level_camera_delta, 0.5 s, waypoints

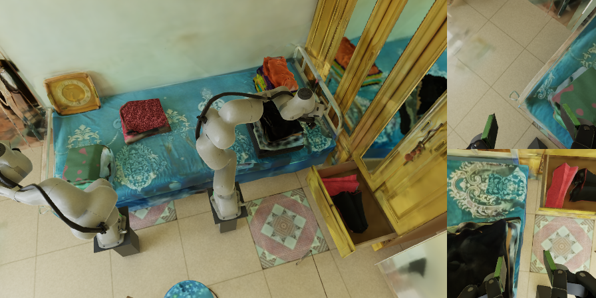R 477 1392 1029, 28 94 19, 47 4 -88, 56. L -1052 1315 698, -44 87 22, 45 0 90, 88. Camera 2207, 0 85 52, 100 0 0

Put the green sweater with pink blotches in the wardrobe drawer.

R413442627498461499499
